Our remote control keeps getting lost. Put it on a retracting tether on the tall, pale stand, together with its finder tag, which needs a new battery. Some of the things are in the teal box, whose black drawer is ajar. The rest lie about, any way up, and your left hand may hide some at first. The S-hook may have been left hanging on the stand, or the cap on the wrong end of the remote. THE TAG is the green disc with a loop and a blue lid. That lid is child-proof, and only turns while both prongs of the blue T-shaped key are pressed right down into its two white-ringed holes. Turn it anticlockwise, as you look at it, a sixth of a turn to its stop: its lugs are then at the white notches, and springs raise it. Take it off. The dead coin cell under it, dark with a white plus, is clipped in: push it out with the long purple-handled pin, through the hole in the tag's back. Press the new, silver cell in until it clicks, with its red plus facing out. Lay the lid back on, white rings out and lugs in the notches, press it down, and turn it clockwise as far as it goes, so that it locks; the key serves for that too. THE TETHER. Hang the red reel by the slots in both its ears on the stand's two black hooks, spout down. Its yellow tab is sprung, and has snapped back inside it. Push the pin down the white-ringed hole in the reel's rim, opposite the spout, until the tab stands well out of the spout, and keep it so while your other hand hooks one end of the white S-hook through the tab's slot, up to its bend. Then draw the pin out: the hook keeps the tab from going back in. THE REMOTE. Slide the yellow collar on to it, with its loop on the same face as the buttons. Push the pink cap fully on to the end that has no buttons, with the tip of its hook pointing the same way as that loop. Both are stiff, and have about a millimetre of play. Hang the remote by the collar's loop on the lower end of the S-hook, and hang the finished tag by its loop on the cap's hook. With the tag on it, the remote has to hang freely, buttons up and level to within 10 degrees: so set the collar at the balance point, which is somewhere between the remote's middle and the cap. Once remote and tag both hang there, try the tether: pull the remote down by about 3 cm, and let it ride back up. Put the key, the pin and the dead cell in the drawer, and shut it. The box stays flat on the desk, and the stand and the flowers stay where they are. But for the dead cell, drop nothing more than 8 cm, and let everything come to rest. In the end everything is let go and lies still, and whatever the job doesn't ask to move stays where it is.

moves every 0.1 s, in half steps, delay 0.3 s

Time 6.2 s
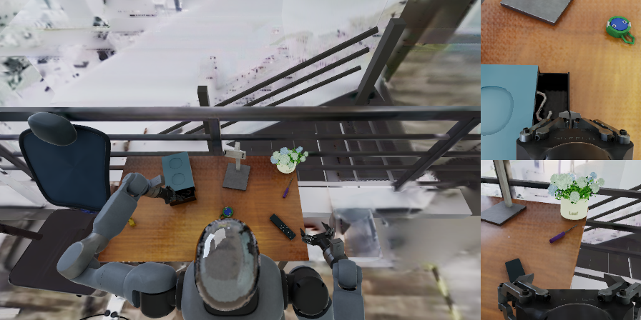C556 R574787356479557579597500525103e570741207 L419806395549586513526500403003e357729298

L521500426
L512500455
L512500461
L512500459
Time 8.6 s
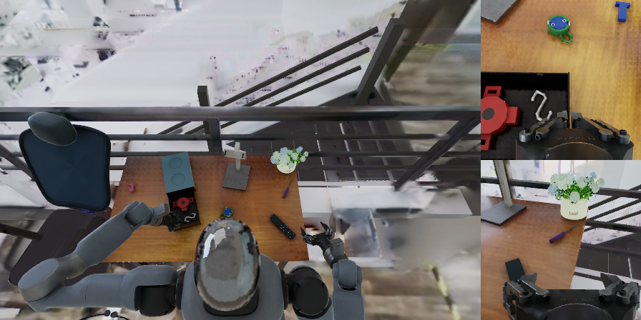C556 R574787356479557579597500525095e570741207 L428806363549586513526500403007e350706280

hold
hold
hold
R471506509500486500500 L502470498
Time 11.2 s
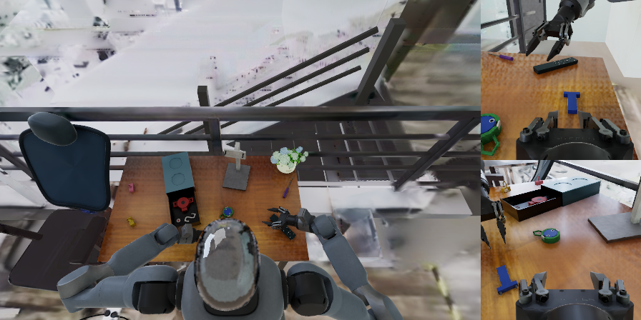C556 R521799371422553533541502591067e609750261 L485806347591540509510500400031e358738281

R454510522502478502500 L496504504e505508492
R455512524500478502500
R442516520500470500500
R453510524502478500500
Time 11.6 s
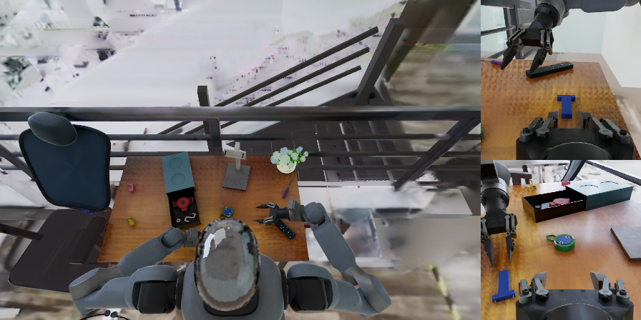C556 R510801375417552518521501598067e606757277 L491809346594534508508500400031e363746280

R458510522502480502500
R454514518500476502500
R452512519500478502500
R476508516500488500500
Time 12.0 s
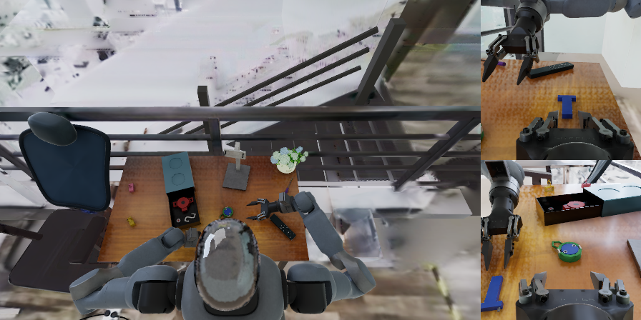C556 R499804378414551503504501600067e600762292 L491809346594534508508500400031e363746280

R483508510500490498500e496488540
R479508508502488500500e496484544
R479504512502488500500
R483506508500492500500
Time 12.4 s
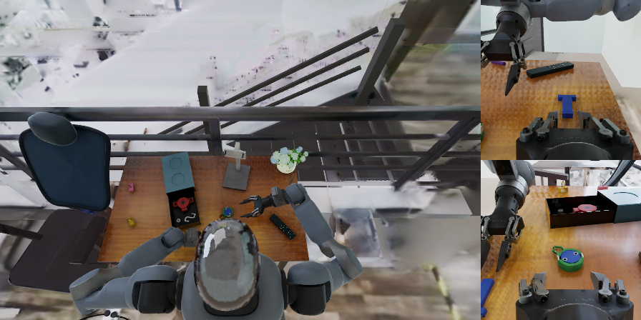C556 R492805380414551491491501600067e593764303 L491809346594534508508500400031e363746280

R485504507500494500500
R487506505500494500500e499486528
R489504507500494500500e503480530
R493504507500494498500
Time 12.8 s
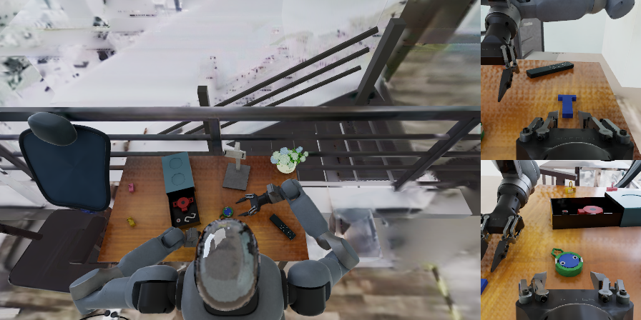C556 R488806382415550486484500599067e591763311 L491809346594534508508500400031e363746280

R491504505
R490502503500496500500
R496502502e502488516
Re507488513
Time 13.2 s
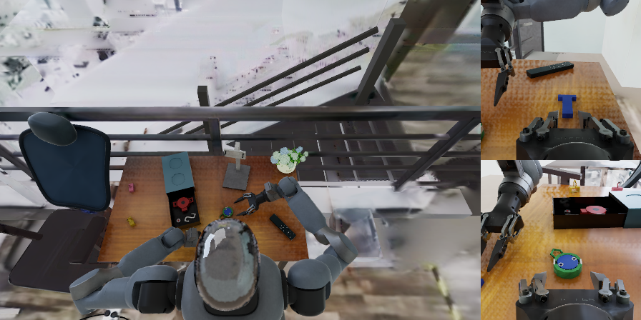C556 R485807383416551482480500598067e591760315 L491809346594534508508500400031e363746280

R504502502
hold
hold
hold
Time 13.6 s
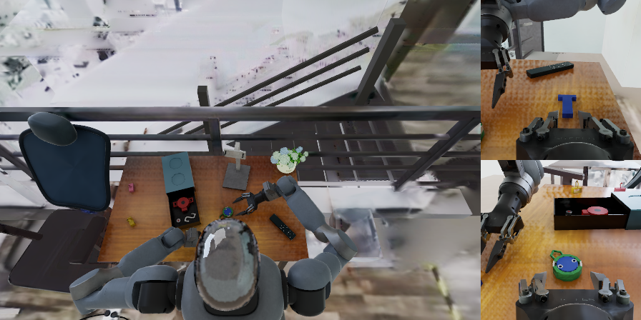C556 R484807383416550481478500598067e590759317 L491809346594534508508500400031e363746280

hold
R486506497 L516506502
R475514494500498500500 L528510503
R471516491 L530508503
R477514494 L520508504
R482510496498498500500e499492514 L516506502
R484510494e500488516 L514506501
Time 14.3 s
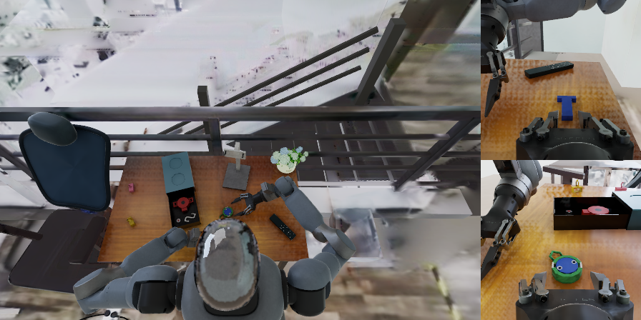C556 R481809382416550480477500597067e589760318 L495811346594534508508500400031e365749281

R492506499 L510504501
R494506499 L510502503
R492506497 L510504503
R488506497 L512504501
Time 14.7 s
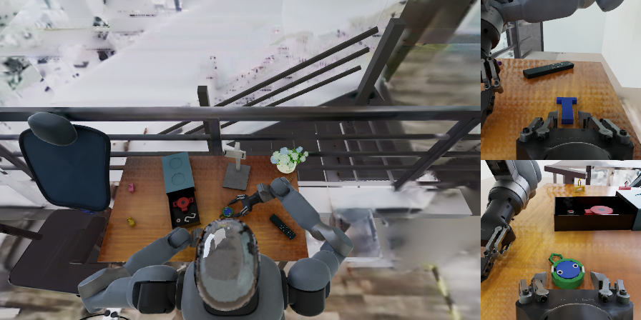C556 R478811381416550479476501597067e588759320 L498812346594534508508500400031e367752281

R488508495 L512504501
R492506495 L508502503
R496504496e506492505
R498504498e506492505
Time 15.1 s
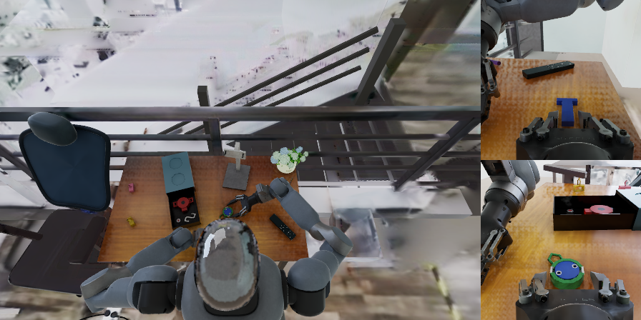C556 R476812381416550479477501597067e588760321 L500813346594534508508500400031e368753282

hold
hold
hold
hold
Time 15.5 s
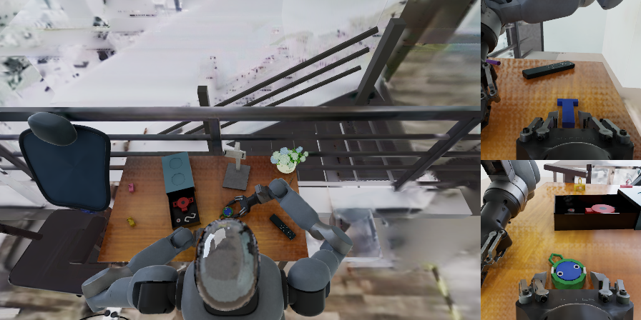C556 R475812381416550479476501597067e588759321 L500813347594534508508500400031e369754282

R500498500500500500460 L500500500500500500469
R500500500500500500460 L500500500500502500469
R500500498500500500460 L500500500500502500479
R500500498500500500460 L500500500500500500483
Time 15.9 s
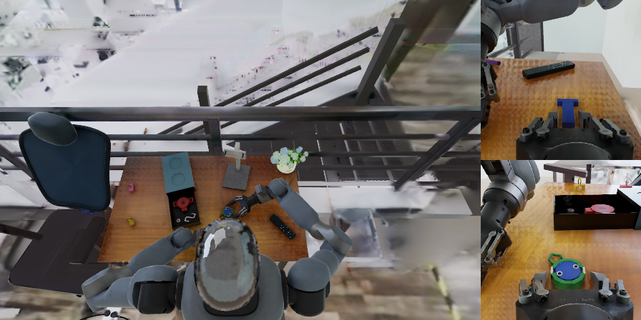C556 R475812381416550479476501597062e588759321 L500813347594534508508500400026e369754282

R500500500500500500460 L500500498498500500483
R500500500500500500460 L500500498498500498483
hold
hold
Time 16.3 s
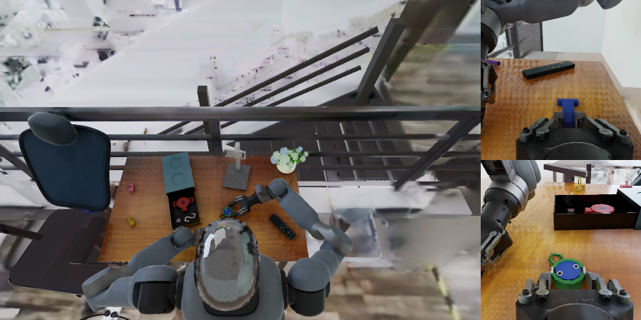C556 R476812381416550479476501597052e588759321 L500813347594534507508500400017e369754282

hold
hold
L498466500506506503490
L496434502510510505490
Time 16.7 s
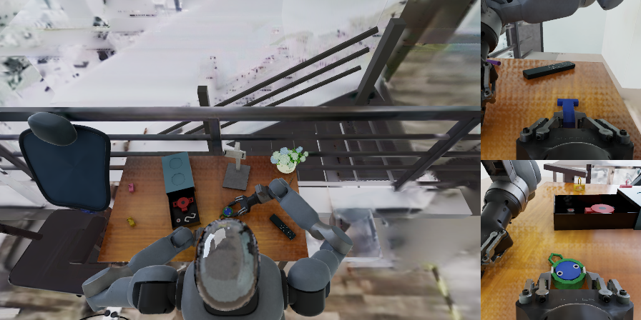C556 R476812381416550479476501597052e588759321 L500813347594534507508500400017e368754283

L493434509521518508490
L493456507527526509490
L491472509527528511490
L489478509527526511490
L489480509527526511490
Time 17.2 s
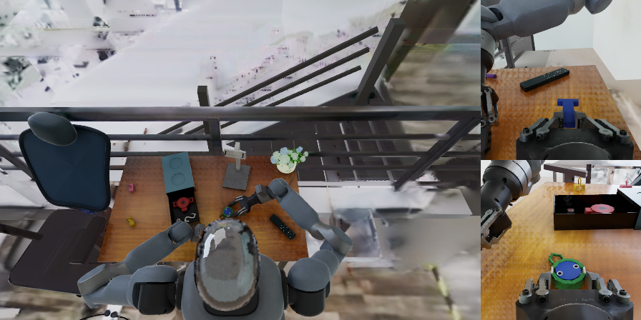C556 R476812381416550479476501597052e588759321 L499804347593538501498509400018e366750286

L489482509527528511490e507502529
L491480513527528509490e509504529
L492480515527526509490
L488484517529526511490
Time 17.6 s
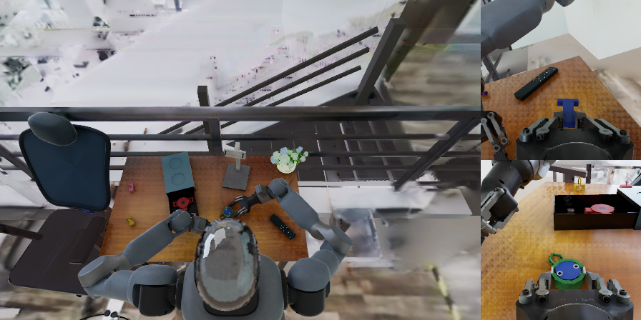C556 R476812381416550479476501597052e588759321 L496801348588546491477526406018e366749292

L490484515527526511490
L490484515527526511490
L490486515527528511490
L490486515527528511490
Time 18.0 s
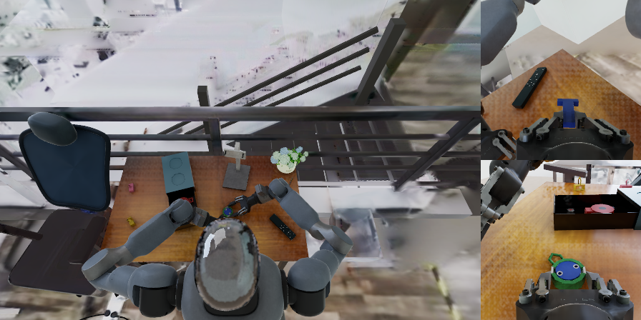C556 R476812381416550479476501597052e588759321 L494798351582555484457541420018e368749299

L492486517527528511490
L490488519527526511490
L490488519527526511490
L488488517527528511490
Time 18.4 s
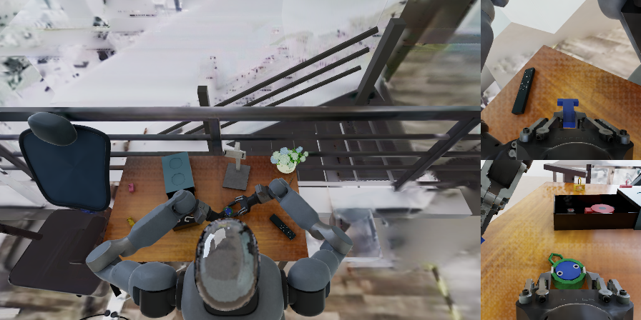C556 R476812381416550479476501597052e588759321 L492796354573565480438550439018e370748307

L490486517527528511490
L490488519527528511490
L492488519527528511490e500462542
L492490521527528511490e496454542
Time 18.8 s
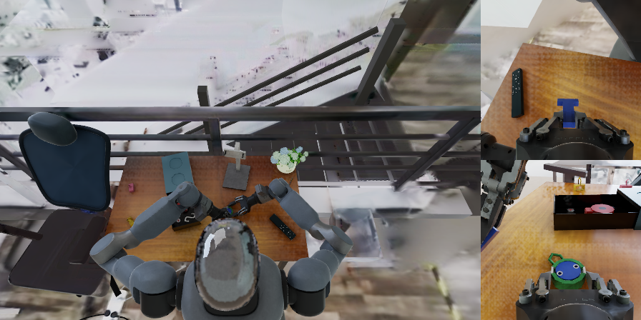C556 R476812381416550479476501597052e588759321 L489794357563575480424554463018e372746314

L488490523529528511490
L488490521527528511490
L492490517527528511490e501462532
L492490521527528511490e497454532
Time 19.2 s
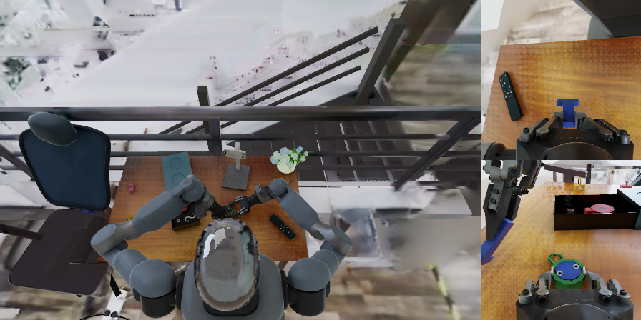C556 R476812381416550479476501597052e588759321 L487793361554582483416552486018e373741321

L488490521527528511490
L490492525527528511490
L492492521527528511490e502466522
L492492523527528511490e491426531
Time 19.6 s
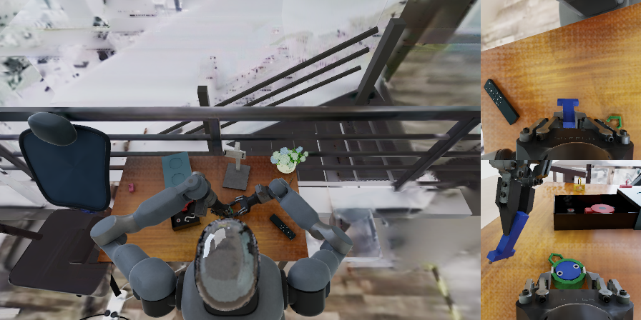C556 R476812381416550479476501597052e588759321 L484791366543590491412544516018e374734328

L488492525527528513490
L485494529527528513490
L485494529527528513490e499376530
L481494528527528513490
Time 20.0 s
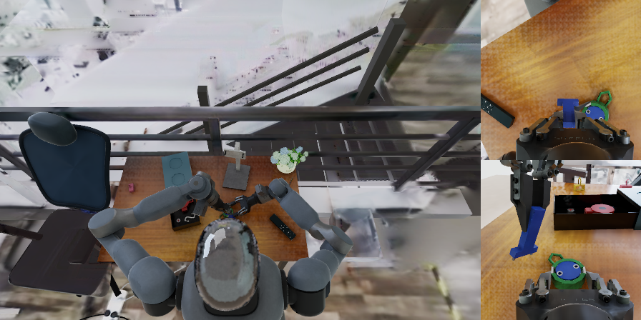C556 R476812381416550479476501597052e588759321 L483791371535594501414532541018e373724333

L487494527527528513490
L490502523525526512490
L492506519521524510490
L495506510514516505490e508460505
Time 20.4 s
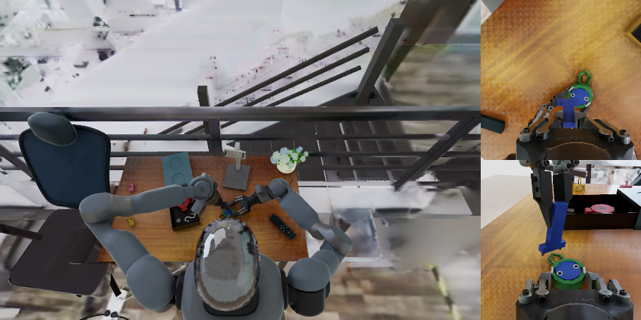C556 R476812381416550479476501597052e588759321 L480790377529595512421516560018e373705338

L498508502506508503490e507466507
L500512498
L502514498
L502512498e511472509
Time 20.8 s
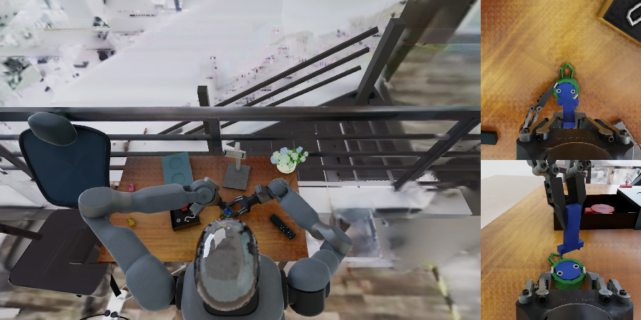C556 R476812381416550479476501597052e588759321 L478792382525594523431501573018e375696340

L502512500e515460510
L498508504
L500508504
L502506500e515468508
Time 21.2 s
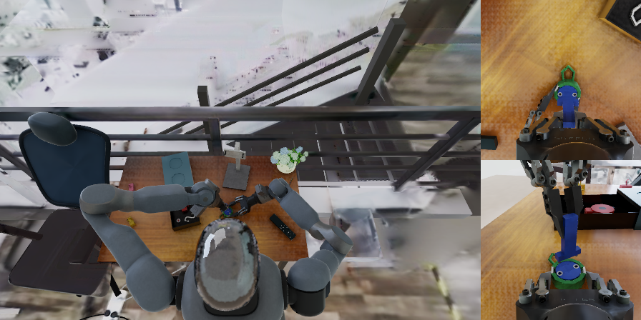C556 R476812381416550479476501597052e588759321 L478794381525594522432501573018e377692341

Le513466507
L498496502
hold
hold
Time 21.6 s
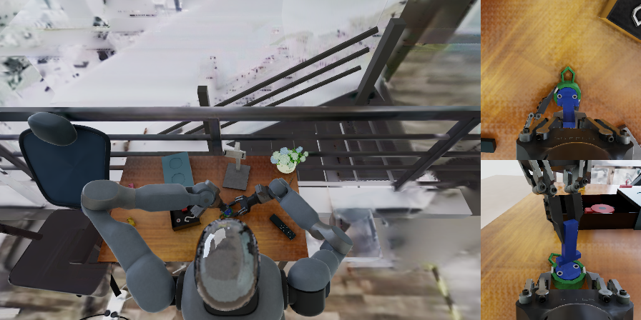C556 R476812381416550479476501597052e588759321 L478796381525594522432501573018e379688343

hold
L502504498
L504508498500502498490
L504512496e515478508
L502512496e521468510
L498506502
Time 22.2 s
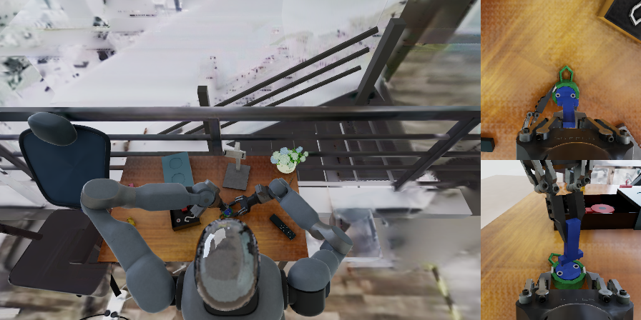C556 R476812381416550479476501597052e588759321 L478796381525594523432500574018e380686343

L498506502
L500504502e512486505
Le512486505
hold
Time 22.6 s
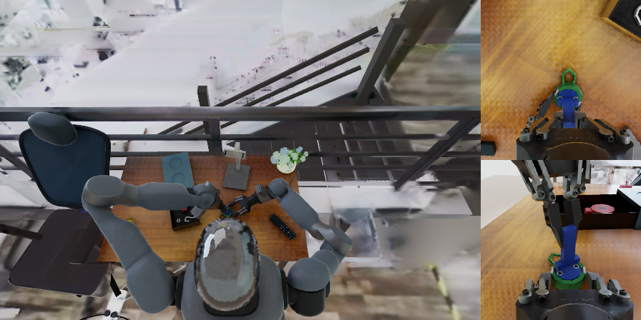C556 R476812381416550479476501597052e588759321 L478798381526594522433501574018e382682344

hold
hold
hold
hold
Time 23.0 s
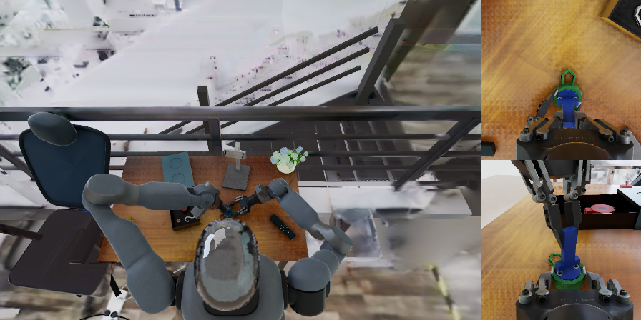C556 R476812381416550479476501597052e588759321 L478799381526594523433501574018e384681345

L502500500
L502502500e516480506
L500504500e517476508
L498506502
L498506502
L500504500
Le506494503
Le506492503
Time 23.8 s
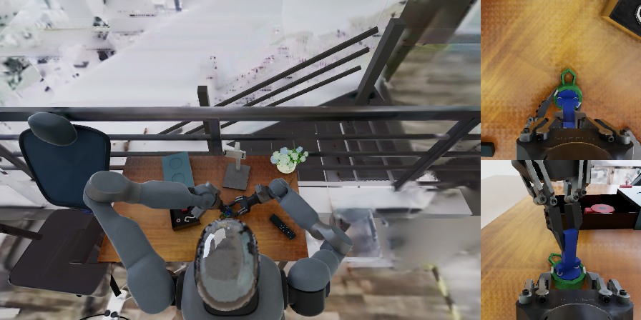C556 R476812381416550479476501597052e588759321 L479799381526594523433501574018e386678346

hold
hold
hold
hold
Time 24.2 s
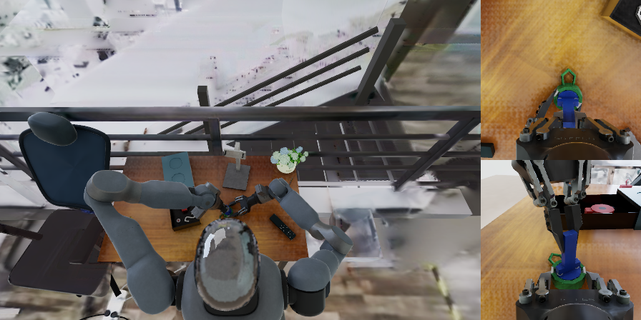C556 R476812381416550479476501597052e588759321 L479800381526594523433501574018e387677346

L500504500
L500508500
L500510500
L500510500e511492507
L500506500e512490505
L498504500
L498504500500488500490
